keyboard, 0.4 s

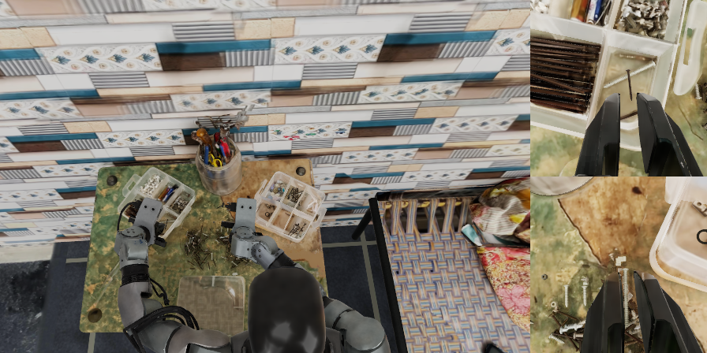R -50 1054 390, -6 78 62, 99 14 -7, 8. L -272 1053 380, 20 81 54, 94 -1 -34, 12. Camera 1095, 1 89 45, 100 -1 0

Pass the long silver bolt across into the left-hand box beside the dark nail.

R> a1 f6 q1 x1
